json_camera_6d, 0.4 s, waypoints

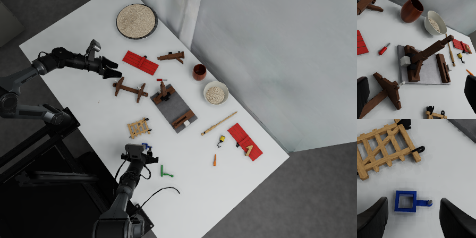R -162 140 1070, 11 -44 89, 99 9 -8, 54. L -274 -217 1009, 86 13 48, 36 52 -78, 100. Camera 1132, 0 -26 -97
{"right": {"position": [-0.162, 0.140, 1.070], "rotation": [0.048, -0.893, -0.447, 0.993, 0.091, -0.077], "gripper": 0.054}, "left": {"position": [-0.274, -0.217, 1.009], "rotation": [0.355, -0.843, -0.404, 0.356, 0.521, -0.776], "gripper": 0.100}}

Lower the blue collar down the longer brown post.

{"right": {"position": [-0.166, 0.164, 1.078], "rotation": [0.055, -0.806, -0.589, 0.987, 0.131, -0.087], "gripper": 0.054}, "left": {"position": [-0.274, -0.217, 1.009], "rotation": [0.355, -0.843, -0.403, 0.356, 0.521, -0.776], "gripper": 0.100}}
